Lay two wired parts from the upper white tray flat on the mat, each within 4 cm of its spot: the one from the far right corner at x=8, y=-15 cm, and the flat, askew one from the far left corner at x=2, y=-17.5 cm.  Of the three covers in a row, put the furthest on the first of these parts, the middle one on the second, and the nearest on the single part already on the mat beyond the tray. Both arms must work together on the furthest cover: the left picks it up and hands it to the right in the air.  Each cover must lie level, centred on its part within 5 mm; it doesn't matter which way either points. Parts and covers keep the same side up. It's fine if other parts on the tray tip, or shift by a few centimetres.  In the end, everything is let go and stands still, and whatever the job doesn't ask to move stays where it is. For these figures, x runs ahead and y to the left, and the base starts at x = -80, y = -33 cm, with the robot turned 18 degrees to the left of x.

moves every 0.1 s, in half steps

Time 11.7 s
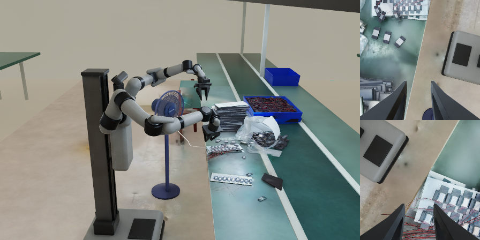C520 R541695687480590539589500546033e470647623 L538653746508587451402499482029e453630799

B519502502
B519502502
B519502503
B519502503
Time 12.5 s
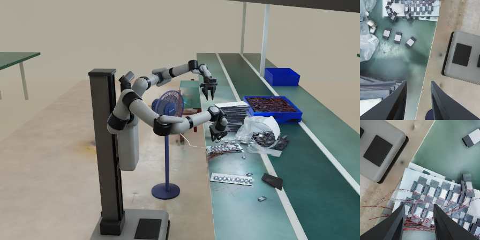C520 R551695688479590538588500547033e480647623 L547653747509587451402499481029e462630799

B520502502
B519502502
B519502503
B519502503
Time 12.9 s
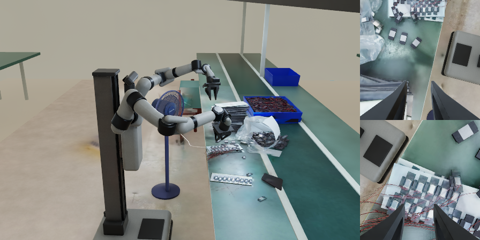C520 R557695689479590538588500547033e486647624 L552653748509587451402499481029e467630800

B519502502
B519502502
B519502502
B519501503
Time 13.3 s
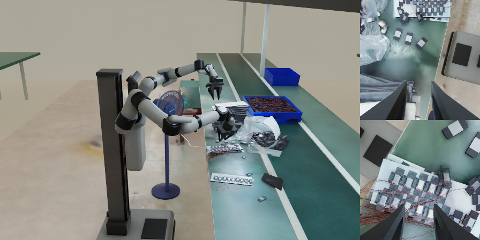C520 R562695689479590538588500548033e492647624 L557653749509587451402499480029e472630800

B519501503
B519502503
B519502502
B519502502
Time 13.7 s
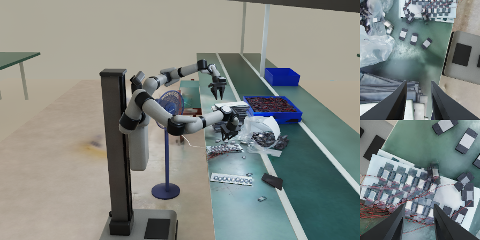C520 R566695690479590538588500548033e497647624 L562653749510587451402499480029e476630800

B519502502
B519502502
B519502502
B520502502
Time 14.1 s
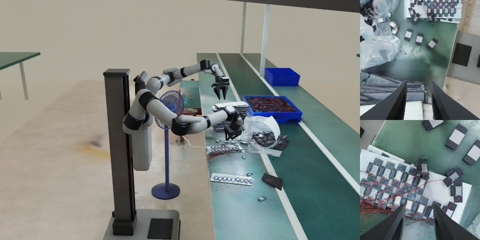C520 R571695691479590538587500549033e502647625 L567653750510587451402499479029e480630800

B520502503
B520502503
B519502503
B519502502
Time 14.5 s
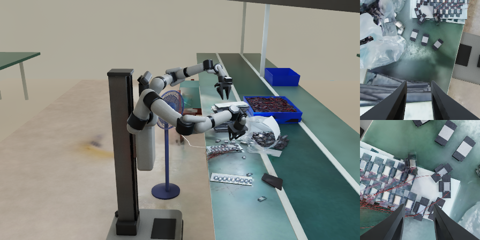C520 R576695692479590538587500549033e507647625 L571653751510587451402499479029e485630800

B519502502
B519502502
B519502503
B519501503
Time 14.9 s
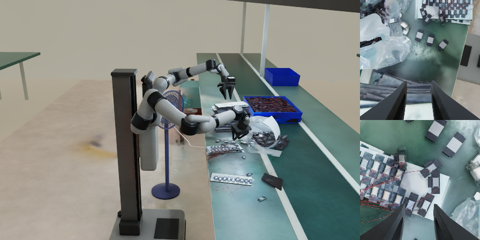C520 R581695692478590538587500550033e512647625 L576653751510587451402499478029e489630801

B519501502
B514501502
B509501501
B505501500
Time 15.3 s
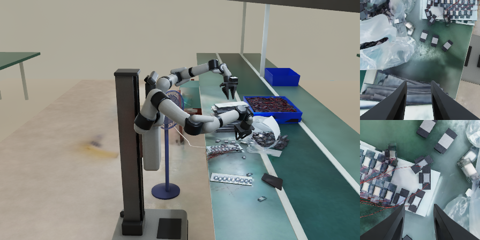C520 R585695693478590538587500550033e517647626 L579653752510587451402499478029e493630801

hold
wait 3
R498502506
R496504512500498500500
R491512526
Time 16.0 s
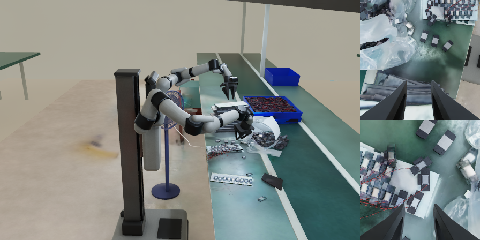C520 R585695694478590538586500550033e517647626 L580653752510587451402499478029e493630801

R487518536502496500500e507482518
R491516526e505476516
R497506520
R503502518
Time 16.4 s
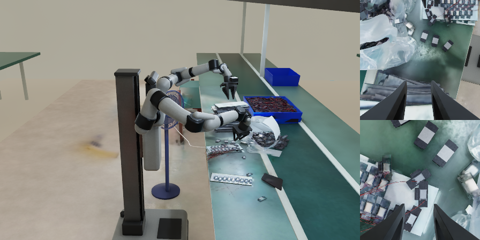C520 R584699699478590538585499552033e518645628 L580653752510587451402499478029e493630801

R495512520
R494514514
R496514508e502488510
R498516506e502486510
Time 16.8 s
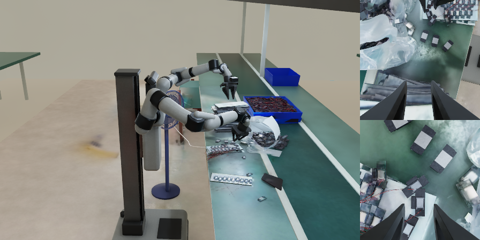C520 R583702702477590538585500552033e519644630 L580653752510587451402499478029e493630801

R498514504
R502506506
R502506504
R502508502
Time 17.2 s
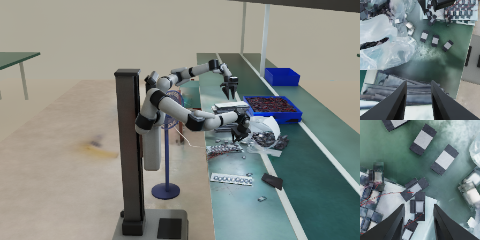C520 R583703702478590538586499552033e519644630 L580653752510587451402499478029e493630801

R500506500
R500504500e500492506
R498504500e500492504
hold
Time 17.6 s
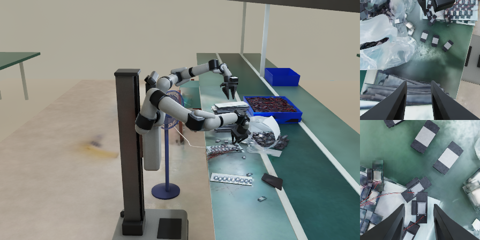C520 R582705702477590537586500552033e519643631 L580653752510587451402499478029e493630801

R502496502
R502496502
R500496502
R500496502
R500498502
hold
hold
R500496502
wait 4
R502500500
R504502498
R502506498
R502508496
R502510498
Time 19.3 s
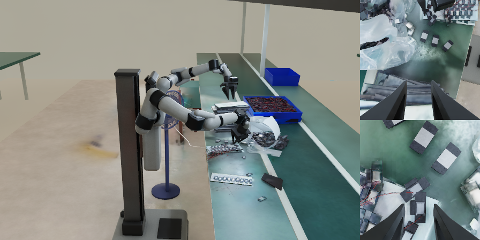C520 R583705702478590538585499552033e519643631 L580653752510587451402499478029e493630801

R502512498e502494508
R500514498e502494508
R498510498
hold
